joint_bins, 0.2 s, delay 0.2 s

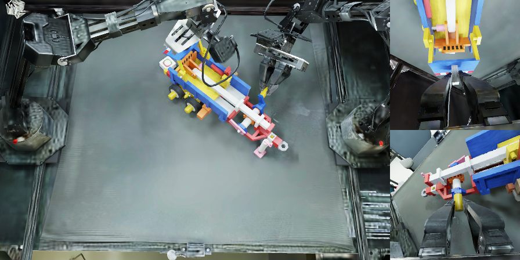R joints -53 12 33 53 86 -113, 92 -184 109, -78 39 -48, 60 68 -42, 12. L joints 16 30 -38 12 106 58, 177 39 203, 15 21 -97, -76 65 2, 11. Camera -362 5 993, 35 0 -93, 1 -100 0

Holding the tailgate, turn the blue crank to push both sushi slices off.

127 127 130 128 127 127 24 128 128 128 128 128 128 21
